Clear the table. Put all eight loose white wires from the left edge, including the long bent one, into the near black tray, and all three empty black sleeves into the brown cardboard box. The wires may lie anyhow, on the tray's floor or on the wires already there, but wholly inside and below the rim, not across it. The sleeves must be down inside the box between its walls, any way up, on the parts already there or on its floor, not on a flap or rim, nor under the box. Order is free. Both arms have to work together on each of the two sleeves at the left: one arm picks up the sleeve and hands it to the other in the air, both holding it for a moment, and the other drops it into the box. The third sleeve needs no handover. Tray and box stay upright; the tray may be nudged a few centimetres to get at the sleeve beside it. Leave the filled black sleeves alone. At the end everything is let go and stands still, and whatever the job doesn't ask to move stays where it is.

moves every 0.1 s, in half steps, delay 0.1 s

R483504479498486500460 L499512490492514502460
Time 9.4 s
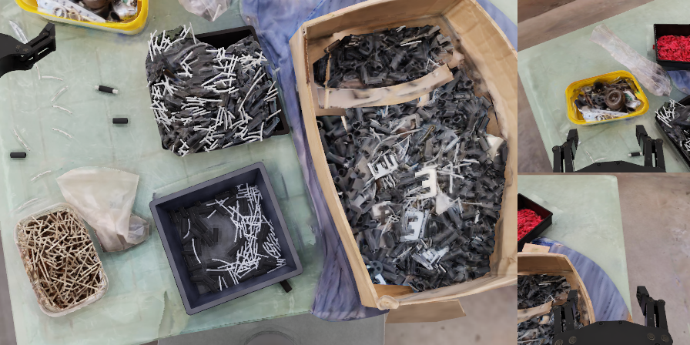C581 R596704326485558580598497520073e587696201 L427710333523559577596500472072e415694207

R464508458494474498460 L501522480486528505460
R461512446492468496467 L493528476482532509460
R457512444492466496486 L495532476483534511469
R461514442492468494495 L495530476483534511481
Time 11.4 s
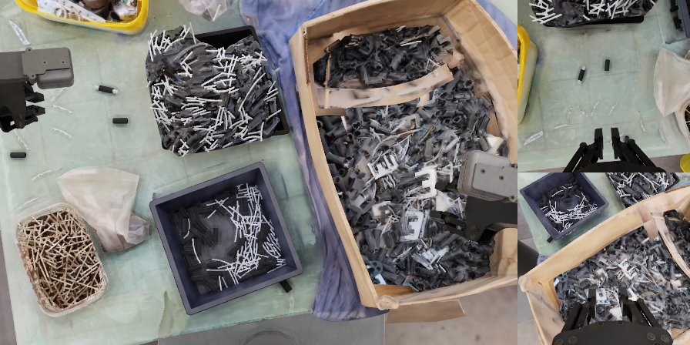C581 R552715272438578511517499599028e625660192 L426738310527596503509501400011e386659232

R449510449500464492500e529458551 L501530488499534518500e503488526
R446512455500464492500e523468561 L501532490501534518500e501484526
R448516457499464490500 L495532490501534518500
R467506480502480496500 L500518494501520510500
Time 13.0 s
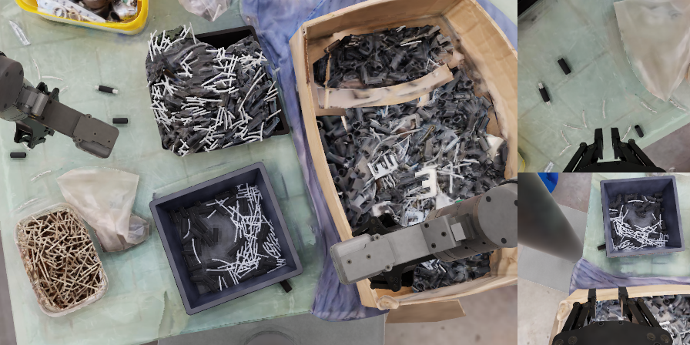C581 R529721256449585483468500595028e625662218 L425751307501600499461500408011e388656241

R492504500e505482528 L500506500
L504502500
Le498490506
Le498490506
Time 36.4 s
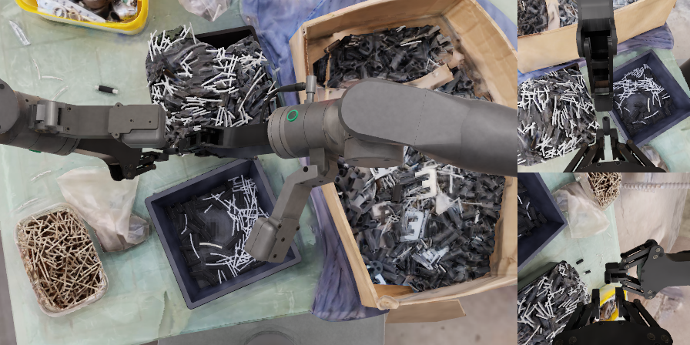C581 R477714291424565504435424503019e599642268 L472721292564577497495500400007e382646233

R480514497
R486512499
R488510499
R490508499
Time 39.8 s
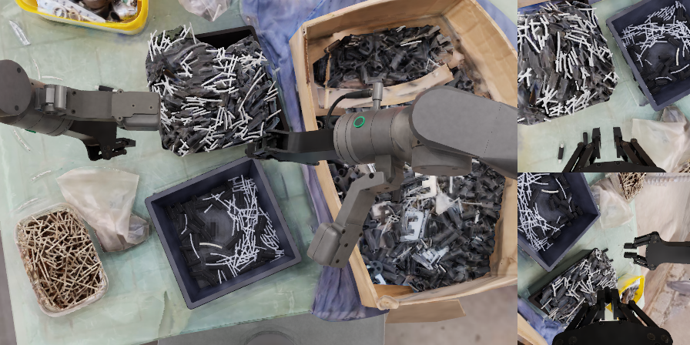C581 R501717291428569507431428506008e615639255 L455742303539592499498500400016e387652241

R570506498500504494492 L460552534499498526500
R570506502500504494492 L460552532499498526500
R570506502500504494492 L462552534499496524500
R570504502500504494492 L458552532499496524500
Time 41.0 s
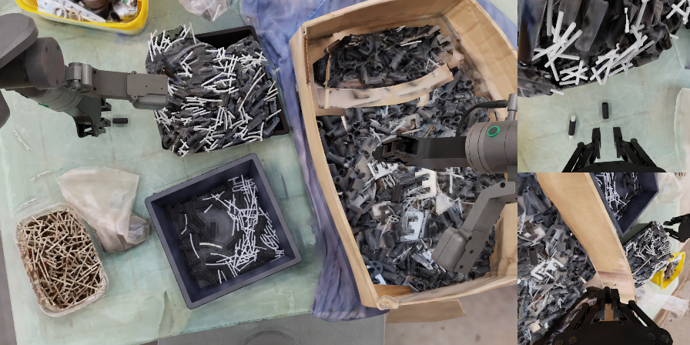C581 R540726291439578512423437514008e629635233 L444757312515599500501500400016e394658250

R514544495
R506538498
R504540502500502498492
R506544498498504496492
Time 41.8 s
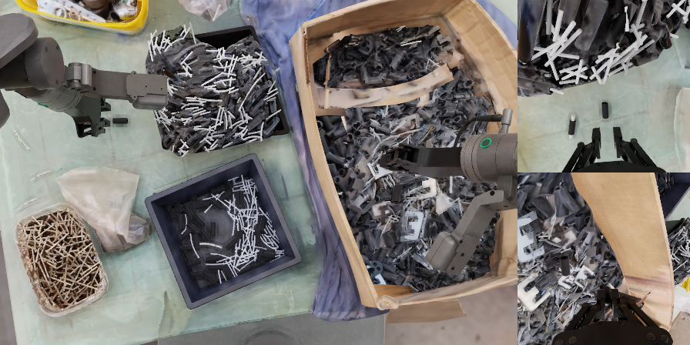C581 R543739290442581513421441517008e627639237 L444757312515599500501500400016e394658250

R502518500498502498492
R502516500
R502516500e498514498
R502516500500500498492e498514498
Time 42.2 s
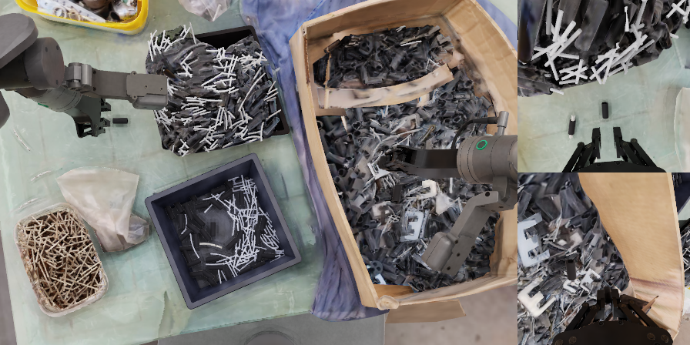C581 R543742290443581512421442518008e627640237 L444757312515599500501500400016e394658250

R502514500
R502506500500500498514
R502502502500500500512
R500500502500500500510
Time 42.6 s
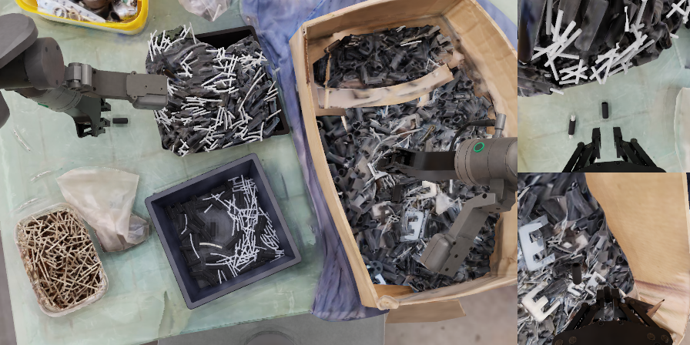C581 R543744290444582512420442518018e626642237 L444757312515599500501500400016e394658250

hold
hold
hold
hold
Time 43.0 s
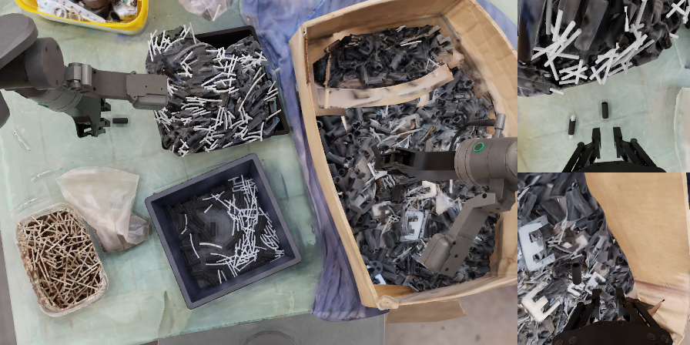C581 R543744290444582512420442518019e626642237 L444757312515599500501500400016e394658250

hold
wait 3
L504520500
L508540500502502500500
L508540500
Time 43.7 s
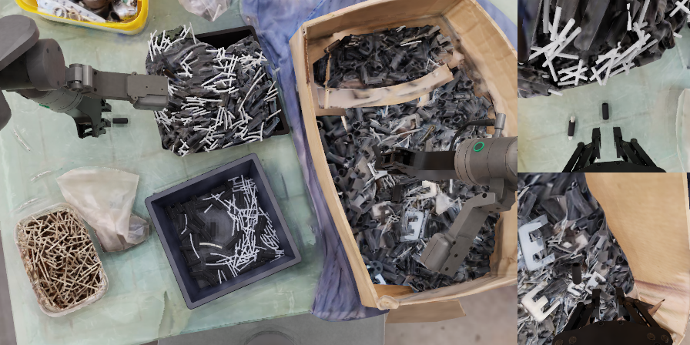C581 R543744290444582512420442518019e626642237 L444760312515599500501500400016e395659251

L506528500
L504518502
L504512502
L502506502500500498484
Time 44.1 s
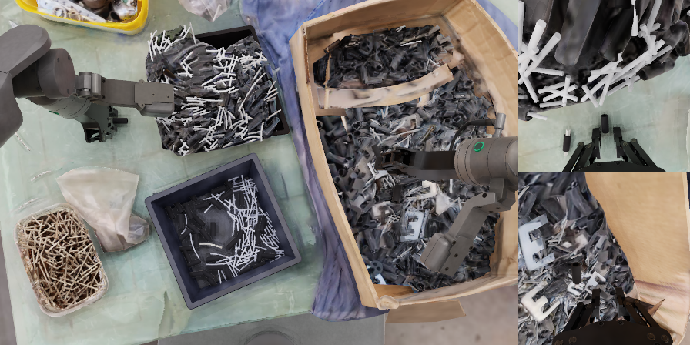C581 R543744290444582512420442518019e626642237 L445764311515599500500500400016e396661251

L502502504500500498484
L502502502500500500493
L502500502500500500493
L502500502500500500493
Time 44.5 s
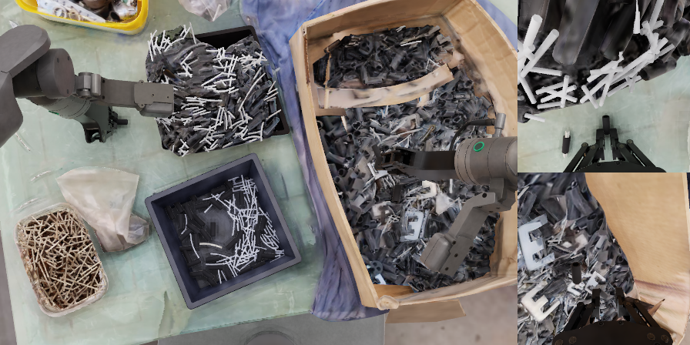C581 R543744290444582512420442518019e627641237 L445765311516599500500500400007e396661251

hold
R500470500 L498490502
R500440500 L496480500
R498428502 L496476502
R498452502 L498482502
R498436500 L494448502
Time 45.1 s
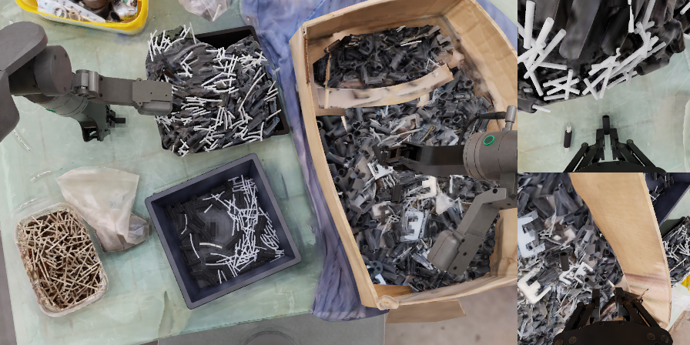C581 R543734291444582512420443518019e629637234 L444762311515599500500500400007e395659251

R498408498 L486412501
R496430504 L490432508
R498474504 L498474506
hold
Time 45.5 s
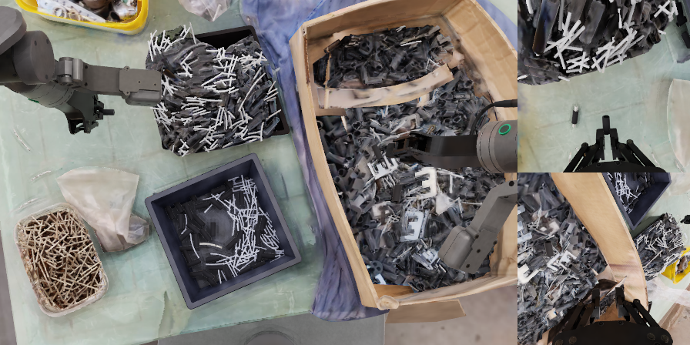C581 R543722291444582512420442518019e630634231 L443751312515599500500500400007e392655249

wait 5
R474494499500498502500 L516484491499500488493
R450486501502498506500 L531468480501502478493
R432480499502496508500 L537460476503502474494
R430482500502494508500 L541460472501502474493
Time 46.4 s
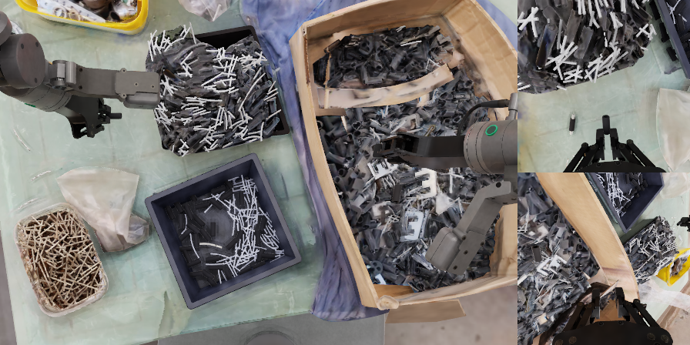C581 R536720290441580513422440516019e629635234 L448745308528596499500500400007e389653245

R428482498500494508500 L539460472501502474493
R430482498500494508500 L539460474501502472493
R430484498500494508500 L539460474501502472493
R430484500500494508500 L539460474501502474493
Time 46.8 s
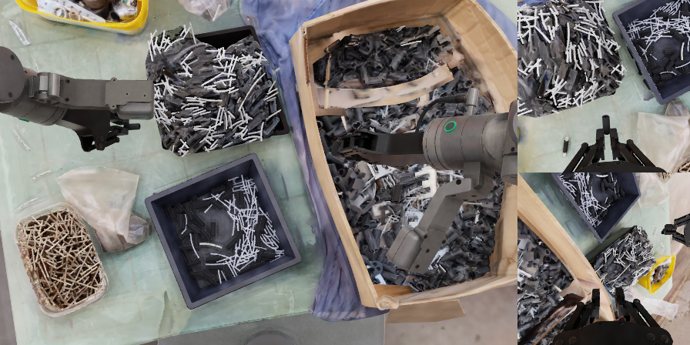C581 R522716290437577511424436513019e625637241 L457737302547588499498500400007e385651239

R430484500500494508500e476526533 L539460472501502474493
R432484501502496508500e476528531 L539460472501502472493
R432486499500496508500 L539462472499502472493
R432484497500494508500 L539462472499502474493
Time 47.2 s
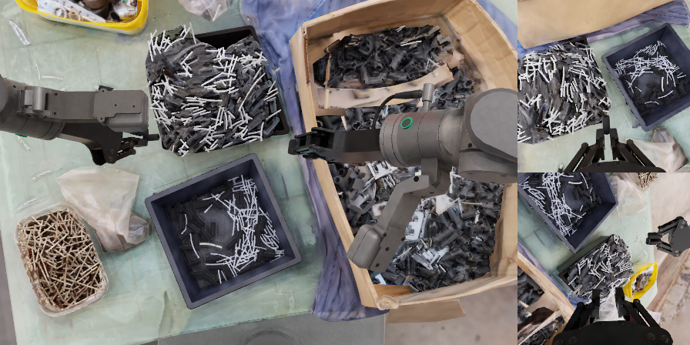C581 R508713290433573509427432509019e620640248 L465728297564577497497499400007e383648234

R432484501500496508500 L539462472501502474493
R432484501500496508500 L539460472501502474493
R430486500500494508500 L521478483499502484493
R430490502500496508500 L506494496
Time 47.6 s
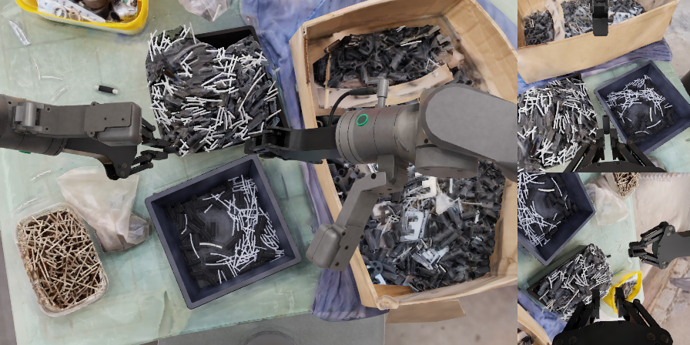C581 R495710290429570507431428506019e614643255 L472721292575566496495500400007e381646231

R458494500e477524517
R464504500498498504500e479528511
R460512502498498504500
R458512500500496506500
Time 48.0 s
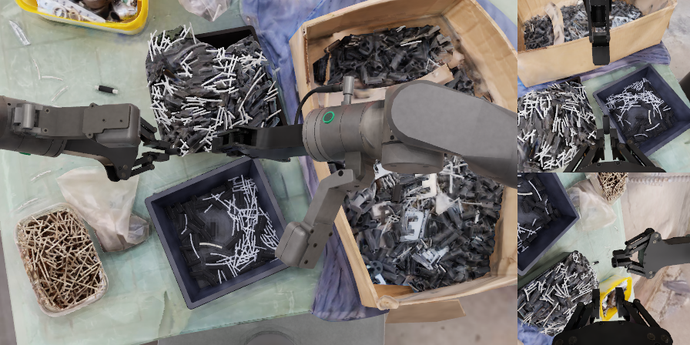C581 R486710290426567505433426505019e609647259 L472721292575565496495500400007e381646231

R474506501
R482510501
R482514501498500502500
R482516501
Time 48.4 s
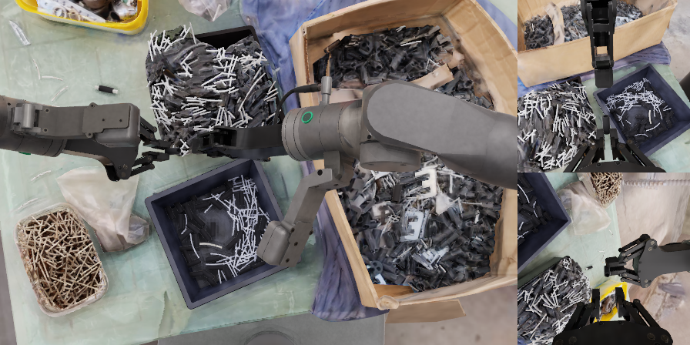C581 R481711290425566505434425503019e605649262 L472721292576565496495500400007e381646231

R486514501
R488510501500498502500
R488510501
R490512501
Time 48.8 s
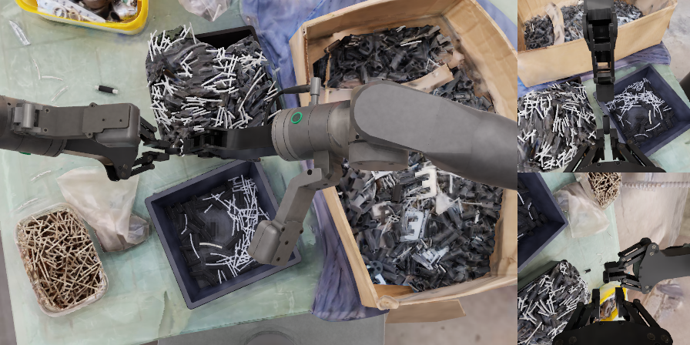C581 R479713291424565504435424502019e603651263 L472721292576565496495500400007e381647231

R488510501498500502500
R492508500
R496504500
hold
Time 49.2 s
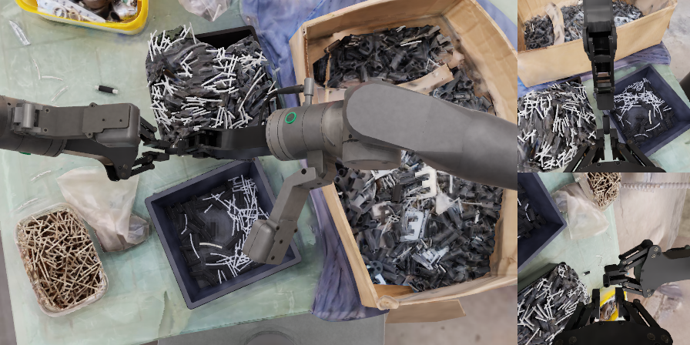C581 R477714291424564504436424503019e601652263 L472721292576565496495500400007e381647231

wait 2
R492508500
R486512501
R484512499
R488512499
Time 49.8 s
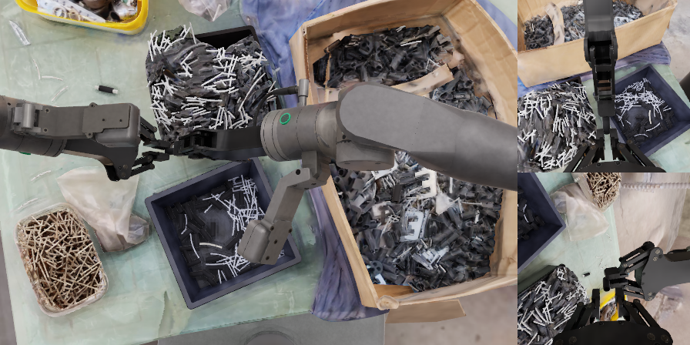C581 R475716291424564504436423503019e600653264 L472721292576565496495500400007e381647231

R492508498
R494508500
R492508500
R490510501
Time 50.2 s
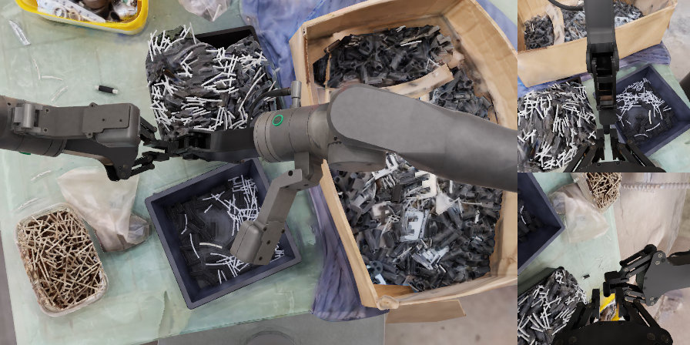C581 R474717291424564504436423503019e598654264 L472721292576565496495500400007e381647231

R492508500
R496504500500500500480
R498502500500500500480
R498502500500500500490
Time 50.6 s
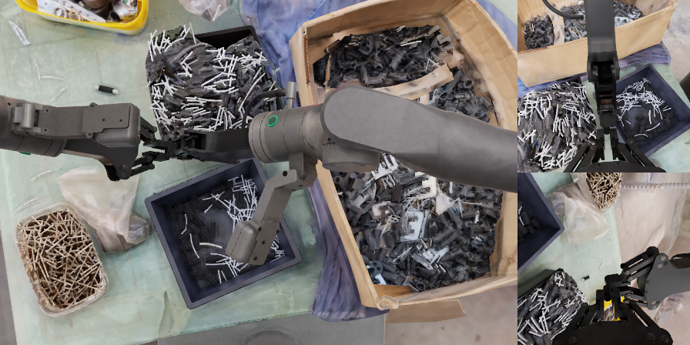C581 R473718291424564503436423503008e597655265 L472721292576565496495500400007e381647231

R500502500500500500493
R500500500500500500493
R500500500500500500493
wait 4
L500500500500500500514
L500500500500500500509
L500500500500500500507
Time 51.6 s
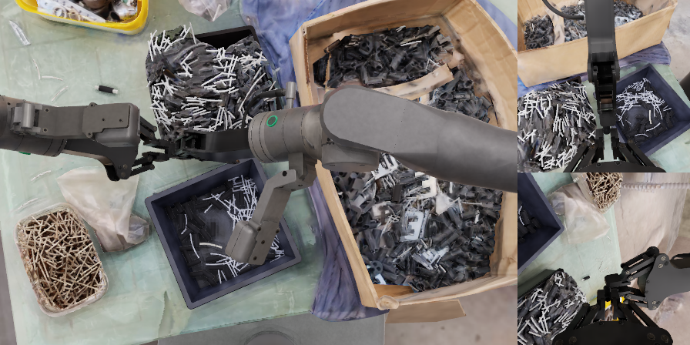C581 R473718291424564503436423503008e598654265 L472721292576565496495500400016e381647231

hold
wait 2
R524488499 L484514501
R548478498 L470526502
R564480499 L455536514501500512500
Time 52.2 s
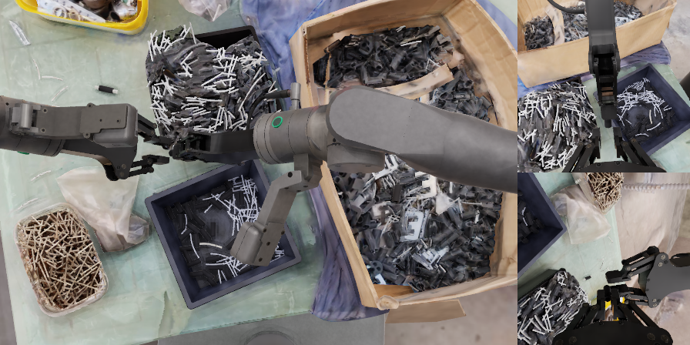C581 R477717290424565503436424503008e601653263 L470723292576565496494500400016e382647232

R568486499502502498493 L451536527501500520500
R572496498502504494493 L454530538501500522494
R572502496500504494493 L452530540501502524494
R572504496500504494493e546490458 L452530540501502524500
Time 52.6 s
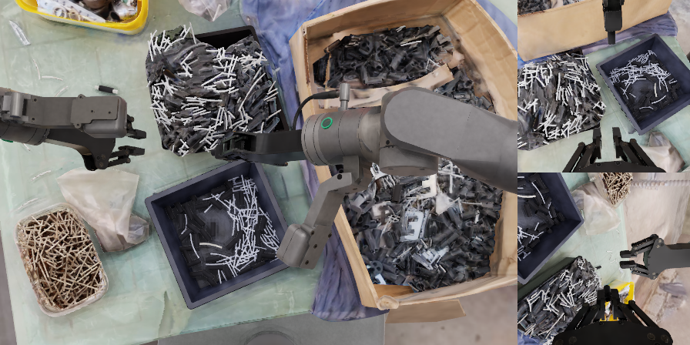C581 R491716289425566505434425505008e611649256 L460730298565576495493500400011e383648234

R570504496500504494493e544492456 L452528540501502524500
R570504494500506494493 L452530540501502524500
R570506494500506492493 L454530540503500524500
R572506494500504492493 L454530538503500522500
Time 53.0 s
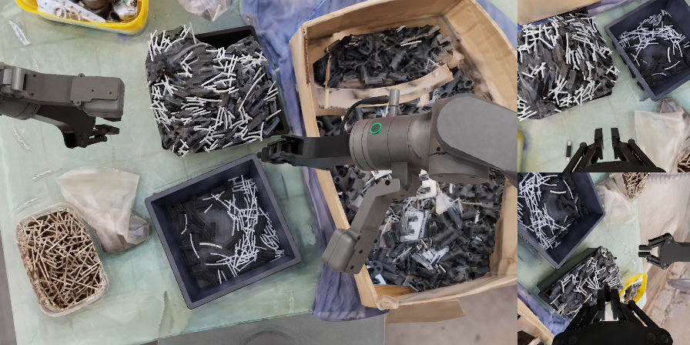C581 R505717289429570507431428507008e619646247 L450736305550586496491500400011e385651240

R572506494500504494493 L452530538501502522500
R572504496500504494493 L450530541501502524500
R570504496500504494493 L452530540503502524500
R570504498500504494493 L452530538503502524500
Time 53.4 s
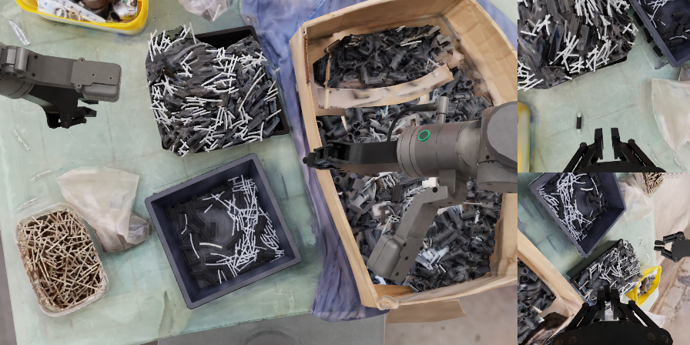C581 R520719288432573509428432510008e626642239 L441743313535594496489500401011e389653245

R572504496500504494493 L452530536501500524500
R572504496500504492493 L452530538501500524500
R570506496500504492493e520490451 L452530538503502524500
R564518497500504494493e514496459 L452530536503502524500
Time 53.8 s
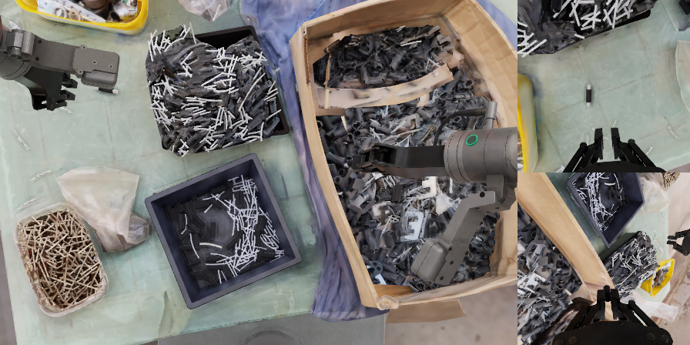C581 R534720287436576510425435512008e630639231 L431749321519598498488500401011e393654251

R562532495500506494493 L452530536503502524500e524496537
R546552498500506494493 L452530536503500524500e526494537
R530562496498506494493 L450526539503502524500
R514542495498502496493 L469516524501500514500
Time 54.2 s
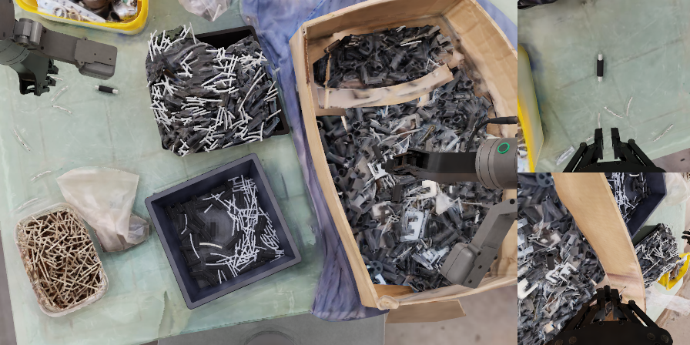C581 R543729287440579512423438515008e631639226 L421755328502600500486500401011e397655257

R506536498498502496493 L489506511
R504538500 L494500502
R504542496498502496493
R504530498
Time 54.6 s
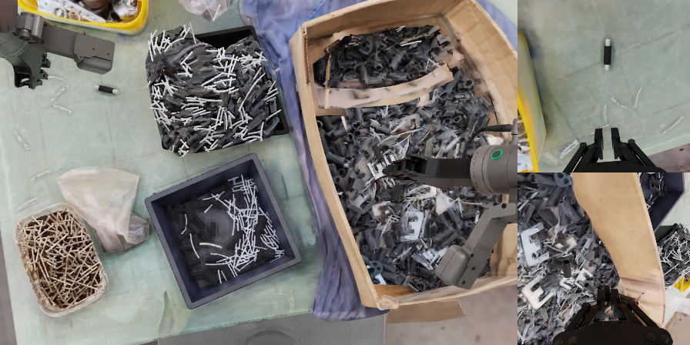C581 R544736286441580512422440516008e630642228 L420756329500600500487500401011e399655259

R502524500 Le498486506
R502522500500502498493 Le498484506
R502520500 L494498502
R502516498
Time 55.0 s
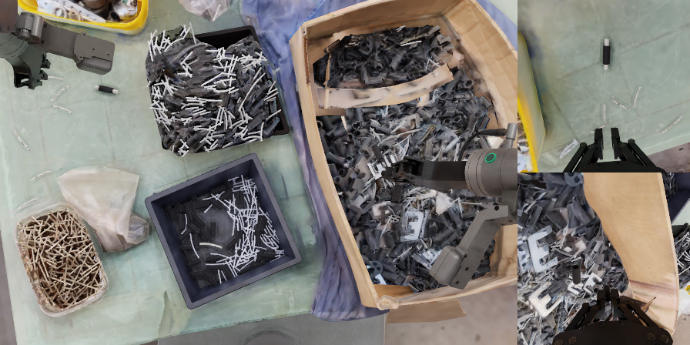C581 R544741286443581513421441517008e629643229 L420755329500600500486500401011e399653260

R502514500500500498493
R502514500
R502514500500502498493
R502512500
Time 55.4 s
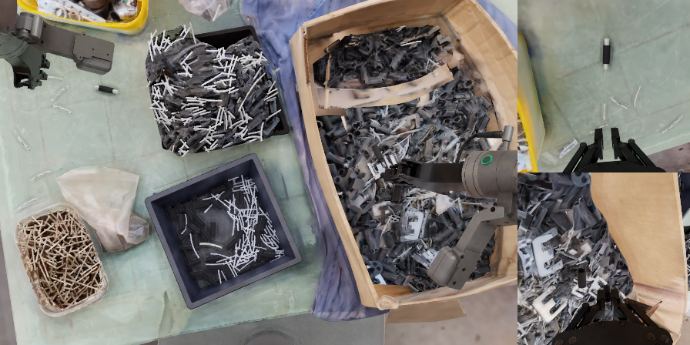C581 R545743286443581513421442517008e629644230 L420756329500600499487499401011e399653260

R500508498498500498514
R502504500498500498513 Le500488506
R500500500500500500510 Le500490504
hold
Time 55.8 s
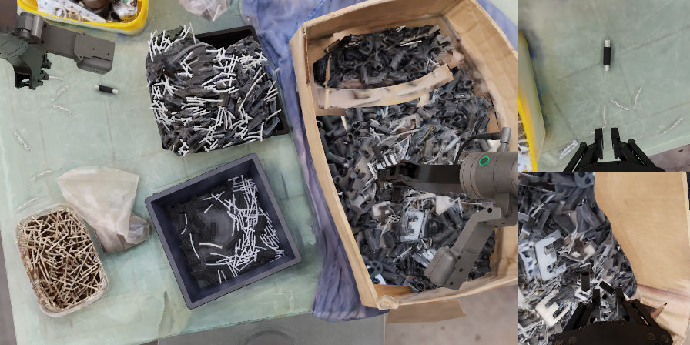C581 R545744286444582512420443518019e628645231 L420755329500600500487500401011e399652260

hold
hold
hold
hold
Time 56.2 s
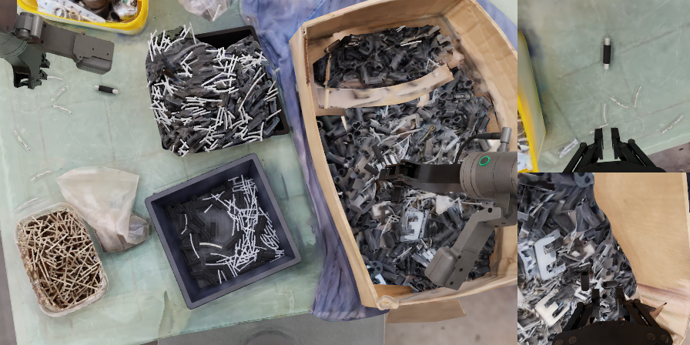C581 R545744286444582513420442518019e628645231 L420756329500600499487499401011e399652260

hold
hold
hold
L502528502
L504558502500502500500
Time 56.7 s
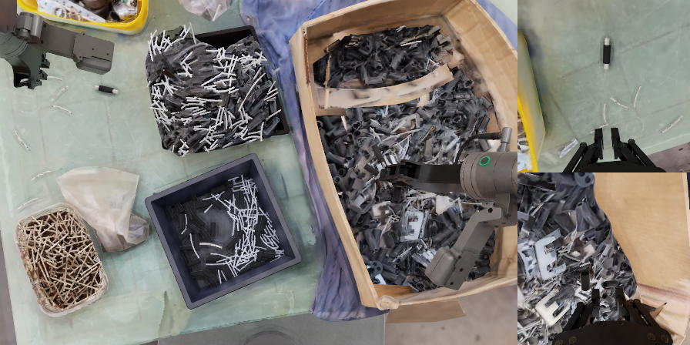C581 R545744286444582513420442518019e628645231 L420757330500600500487500401011e400653261

L504556496
L500536494
L498518498
L500514498
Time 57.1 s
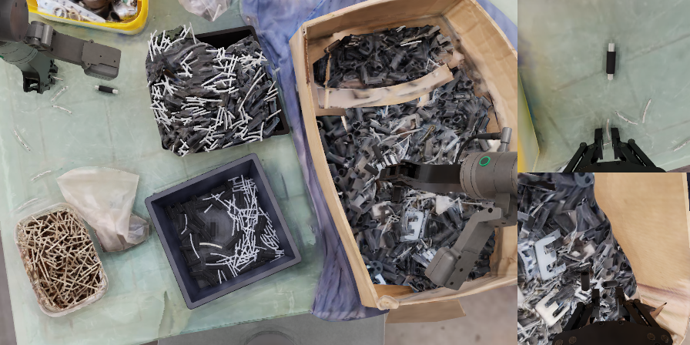C581 R545744286444582513420442518019e628645231 L420765329500600500486500401011e403656262

L500508498500502500489
L500504498500502500490
L500502496
hold
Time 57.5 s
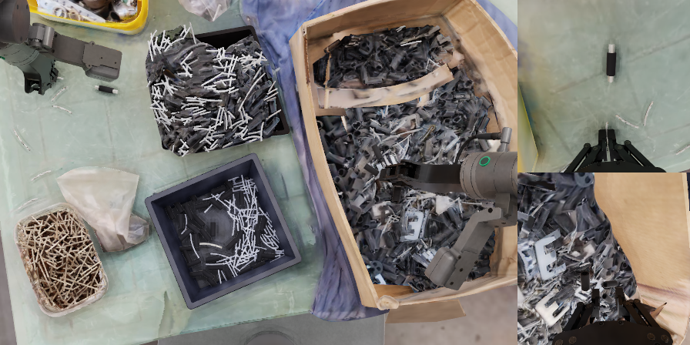C581 R545744286444582513420442518019e629644230 L421765329500600500485500401002e403657262

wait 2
R500470500 L498492498
R500440500 L498482498
R500428506 L500476502
R500452506 L500482504
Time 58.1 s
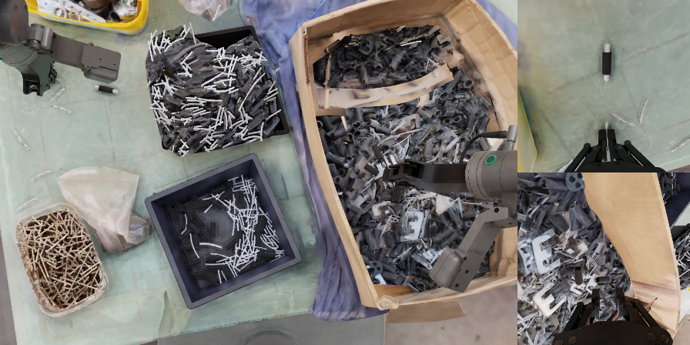C581 R545736285444582512420443518019e630641228 L420763329500600499485499401002e402655261

R500434506 L500450504
R498406502 L500412502
R498428508 L503432510
R498474508 L505474510
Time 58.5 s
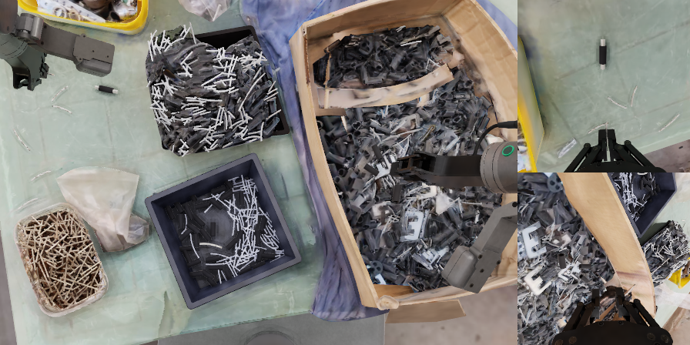C581 R545722286444582513420442518019e632637224 L420752329500600500485500401002e399651260

hold
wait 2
L509482486
L519468471
L528474457
